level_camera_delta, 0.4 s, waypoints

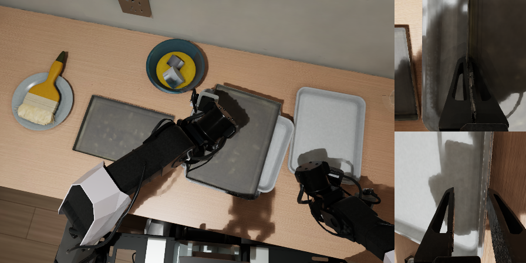R 354 815 50, 42 81 40, -16 50 -85, 28. L 12 735 166, 14 90 41, 95 0 -31, 2. Camera 865, 0 98 21, 100 0 0

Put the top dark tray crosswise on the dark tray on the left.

R499460485499492500501 L498491500500500500498
